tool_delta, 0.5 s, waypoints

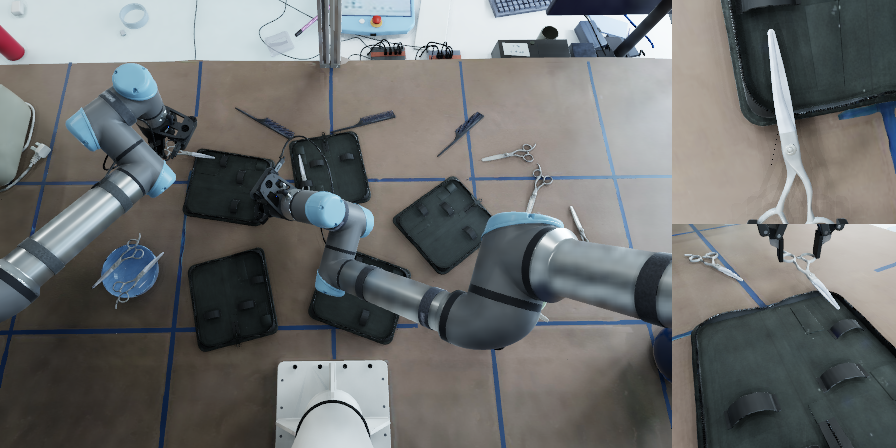R -204 1024 385, -63 69 34, 49 1 87, 0. L -459 1003 530, -17 98 4, -31 -1 -95, 56. Camera 1041, 1 96 29, 100 -1 0

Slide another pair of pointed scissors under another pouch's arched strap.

R497499501500499498499 L515498505500497500490
